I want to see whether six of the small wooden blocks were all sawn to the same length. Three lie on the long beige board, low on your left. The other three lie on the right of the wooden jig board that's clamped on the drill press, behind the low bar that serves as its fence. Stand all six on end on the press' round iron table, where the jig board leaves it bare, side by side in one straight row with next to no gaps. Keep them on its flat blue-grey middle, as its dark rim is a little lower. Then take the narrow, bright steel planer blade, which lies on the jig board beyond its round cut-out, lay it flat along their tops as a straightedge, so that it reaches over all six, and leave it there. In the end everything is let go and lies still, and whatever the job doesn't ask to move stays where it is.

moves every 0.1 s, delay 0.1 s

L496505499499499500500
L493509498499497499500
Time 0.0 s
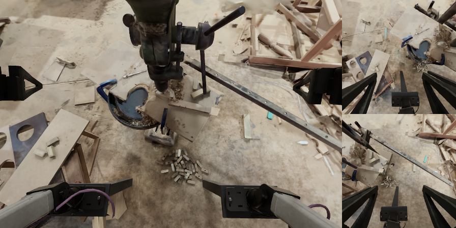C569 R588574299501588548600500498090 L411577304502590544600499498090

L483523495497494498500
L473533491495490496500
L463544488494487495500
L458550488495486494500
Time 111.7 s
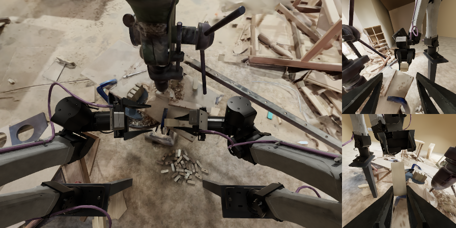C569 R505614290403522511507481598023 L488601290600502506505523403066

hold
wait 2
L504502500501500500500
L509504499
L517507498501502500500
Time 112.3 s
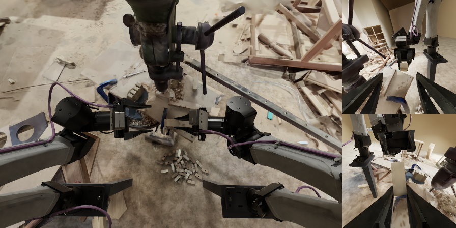C569 R505614290403522511507481598023 L488601290600503506505522403066

L521508499503503500500
L515504502504501499500
L514502502505500499500
L513501502505500499500
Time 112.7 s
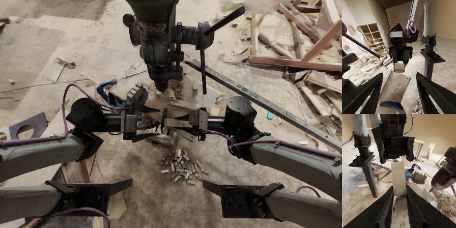C569 R505614290403522511507481598023 L494605288600504501500520402066

L515501501505501499500
L510501502505500499500
L508500503505500499491
L508500503505500499491
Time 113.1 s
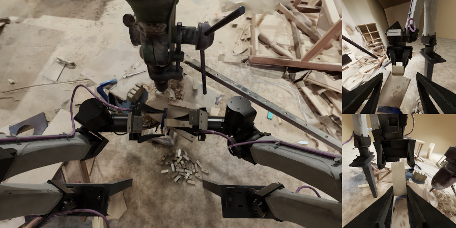C569 R505614290403522511507481598023 L498607288600505499498520402064

L509500502505500499495
L508500502504500499500
L508500502504501499490
L509500503504501499490
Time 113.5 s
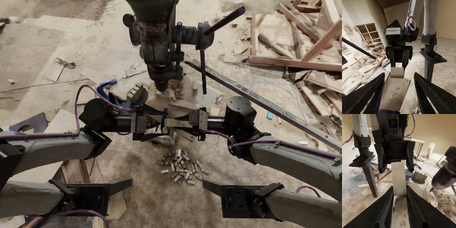C569 R505614290403522511507481598023 L500608288600505498497520402056

L507500502504501499494
L504499501504500499500
L501498501504500499500
L501498501504500499500
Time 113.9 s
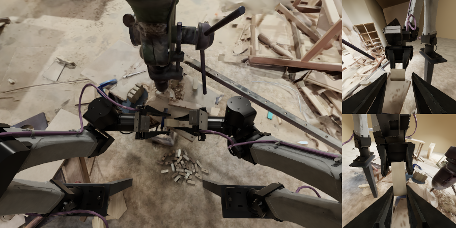C569 R505614290403522511507481598023 L502608288600505497496520402048

L501498501504500499500
L501498502504499499500
L501498501504499499500
hold
hold
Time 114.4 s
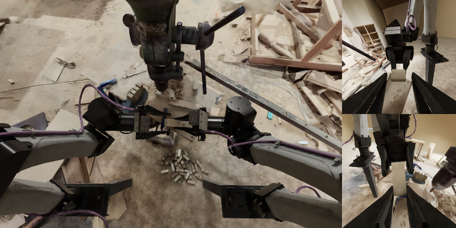C569 R505614290403522511507481598023 L502608288600505497496523403048

hold
hold
hold
L500501500499500500465
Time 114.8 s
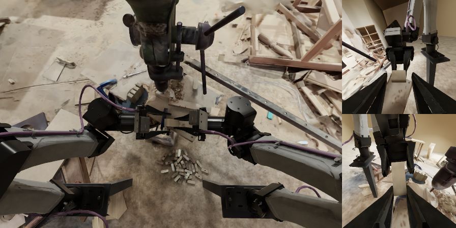C569 R505614290403522511507481598023 L502607288600504498497524403048

L499501500499500500465
L499501500499500500482
L499500500499501500492
L499500500499501500492
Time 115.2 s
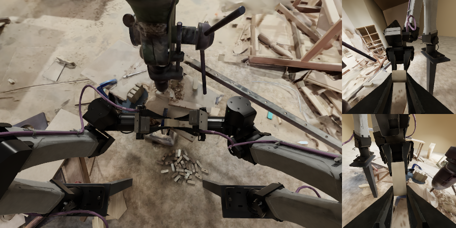C569 R505614290403522511507481598023 L502608288600504498497524403023

L499500500499500500492
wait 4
R500499501500501500517
R500499500500501500517
R500499501500501500512
hold
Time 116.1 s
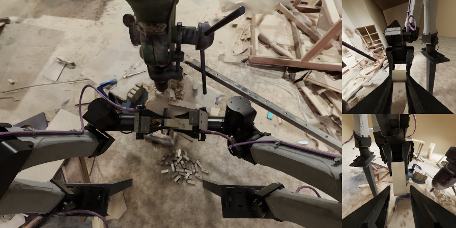C569 R505614289403522511507481598038 L502608288600504498497524403023

hold
hold
R505498500501502500500 L497499500
R510497500502504500500 L494498499501499500490
R523496498503508501500 L484494499502496500490
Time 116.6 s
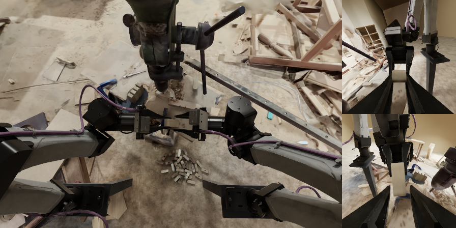C569 R506613290403521512507480598038 L502608288600504498497524403023

R535498496503511501500 L475491499502493499490
R547511496500515498500 L463490506501487501490
R552521497497516496500 L457493512498483503490
R557540497492516493500 L453502518494479506490
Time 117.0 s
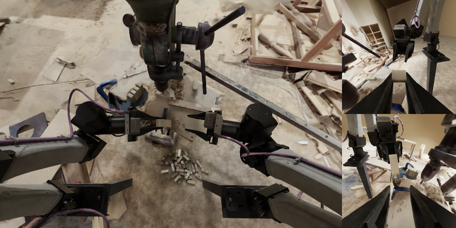C569 R517612290405520526521477595038 L494606288600505506505523403022

R558553496488515491500 L452511522490478508490
R553555510485515490505 L453519522487477510490
R545552523483514490505 L453523522486477511490
R529539544483513490509 L453525520485477511490
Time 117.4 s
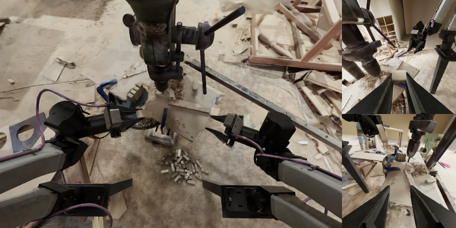C569 R537625294416531545542485589041 L479607296595511529527516405022

R519524563487514489506 L452526520484477512490
R509511575490515489510 L452530520483476512490
R503509576488515490507 L453530521483475512490
R499510574485516492510 L459530524484475512490
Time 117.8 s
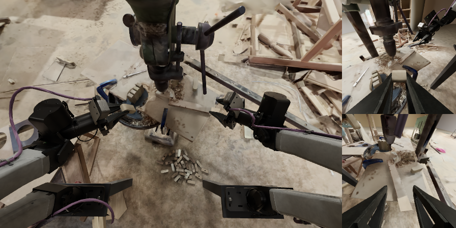C569 R544629315427543552553489584053 L464613303583526549550505414022

R499512573484517492506 L463527527486475513490
R497516569482518492509 L474527527488476512490
R495519564481518492507 L481531527488476511490
R487526540481518491507 L491532525489478510490
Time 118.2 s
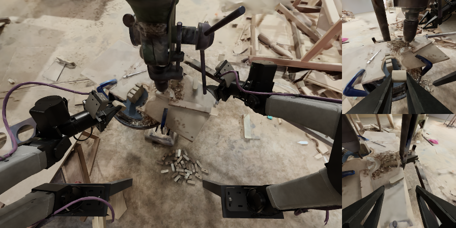C569 R542627342438552559564491576064 L454623311565544562569500427022

R481532518481518491500 L498527524491480509490
R481536491482515492500 L499516525496482507490
R485535481485513494500 L499509525499483505490
R495529483490510495500 L497502521501487503490
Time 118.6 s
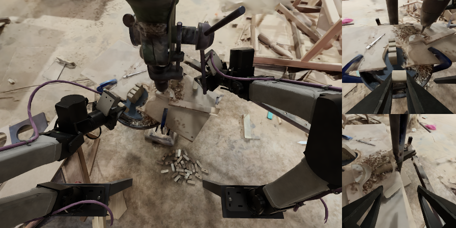C569 R534630349450564559573495568069 L455635315550559564580498440022

R500525484492508496500 L498498517502490502490
R502517490495505497500 L498494513503493501490
R501510494497503498500 L500492510504496500490
R501508496 L500492508504498500490
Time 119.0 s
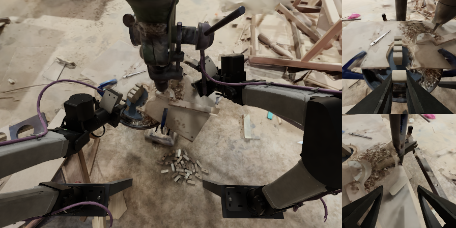C569 R533635346456569558578497563069 L454637317542561567585500447022

R500508495 L501493507503499500490
R499507495 L501494506
R499507495 L501494506
R499507495 L501494505
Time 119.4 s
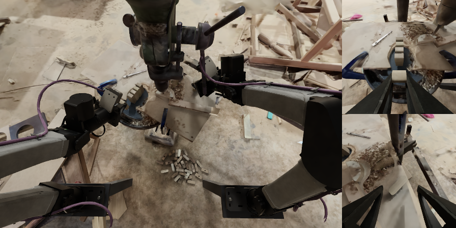C569 R533636346457569558579497562069 L454636318541560569586501448022

R500506496 L501496504
R500504498 L501498502
hold
hold
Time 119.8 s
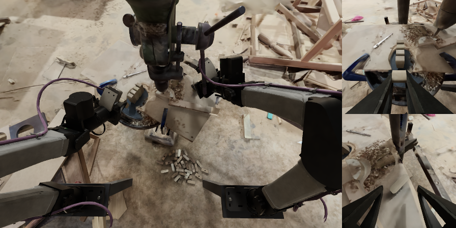C569 R533637345457570557579497562069 L454635319541559569586501449022

hold
R500503501 L502503502
R499504501 L503506504499501501490
R498508503 L505509506498501501490
R497512504498500500500 L505509507497501501490
R496514506 L504509506
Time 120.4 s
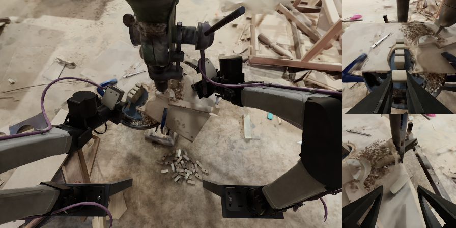C569 R533638344457570557578497562069 L455637321541561568585501448022

R496513508498500500500 L503508504
R495508510 L502509501498500501490
R495505512500499500500 L502508501498500501490
R495505512 L501506503498500501490
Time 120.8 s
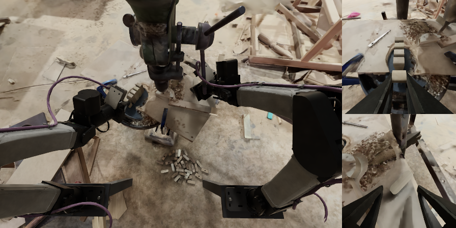C569 R532643344458573554578499562069 L457640322541563567585500447022

R495507512 L501506503
R496508509499499500500 L500507502498500500490
R495508509 L500508500
R496504509 L501507500498501500490
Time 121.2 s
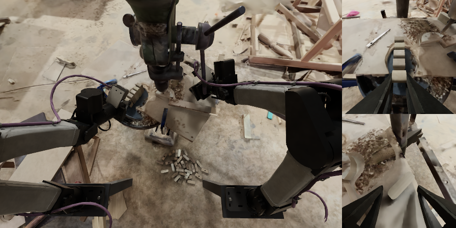C569 R531646346458574552578500562069 L457642323540564566585500447022

R496503507 L501505501498501500490
R497501506 L501504500
R497500507 L500504498
R497499507 L500504497
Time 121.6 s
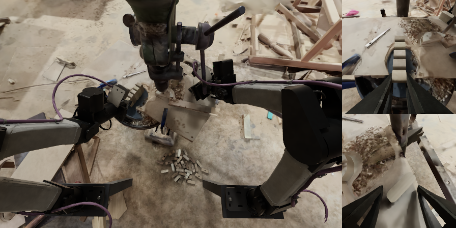C569 R531647346458575552578500563069 L457643324540564566585500447022

R497499507 L500504497
R497498507 L500504497
R497498506 L500504497
R498498504 L500504497
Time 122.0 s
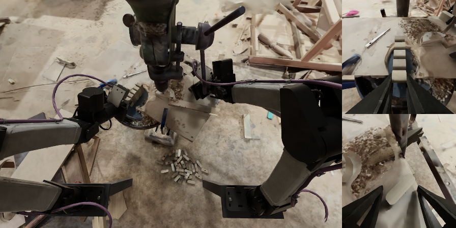C569 R531648347458574552578500563069 L457643325540564566585500447023

R498499502 L500504496
L500504496
L500504496
L500504496
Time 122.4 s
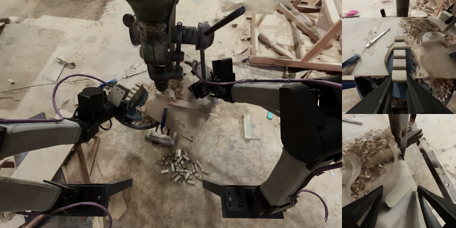C569 R530647348458574553578500563069 L458643324541564565585500447023

L500504496
L500503496
L500503496
L500504496
L500504496
L500503497
L500503497
L500503497
L500503497
L499503497
L499503497
L499503497
L500503497
L499503497
R501500500500500500477 L499503498
R500500500500500500477 L499503498
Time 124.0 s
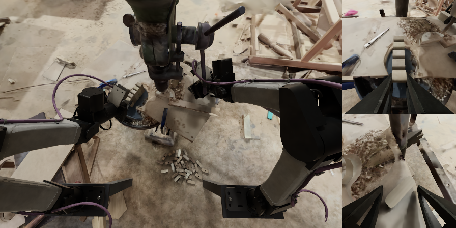C569 R530647348458574553578500563064 L458643324541564565584500446023

R501500500500500500487 L499503498
L499502498
L499502499
L500502499
